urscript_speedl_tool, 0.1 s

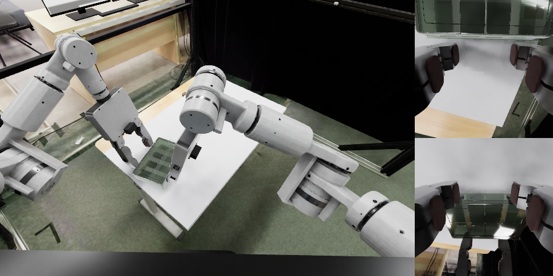R -96 672 407, -24 96 11, -41 0 -91, 101. L -266 691 477, 23 97 -9, -38 0 -93, 101. Base. Head 0 50. Camera 717, 1 77 64, 100 -1 0

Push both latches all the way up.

speedl(in_tool([-0.028, -0.011, -0.002, 0.02, 0.02, -0.03]), a=5) # right
rq_move(0) # right
speedl(in_tool([-0.003, -0.002, 0.001, 0.00, 0.00, 0.00]), a=5) # left
rq_move(2) # left
set_base([0.000, 0.000, 0.00])
set_head([0.00, 0.00])
